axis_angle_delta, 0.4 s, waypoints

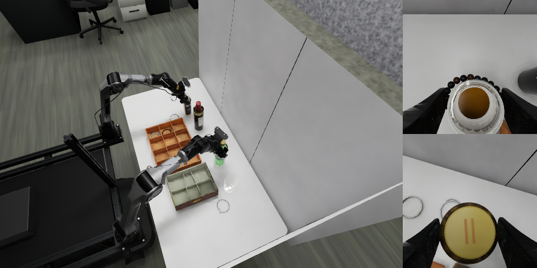R 536 -105 197, 61 22 -76, 35 -94 0, 62. L 487 315 145, 47 1 -88, 2 -100 1, 61. Camera 246 -579 1133, 20 52 -83, 93 -36 0

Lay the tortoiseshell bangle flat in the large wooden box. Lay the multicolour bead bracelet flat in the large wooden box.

right position: -0.2 0.2 2.5; rotation: -0.07 0.24 0.97 0.5; gripper: 5.7
left position: 0.0 -0.1 1.3; rotation: 0.00 -0.18 -0.98 0.5; gripper: 5.6
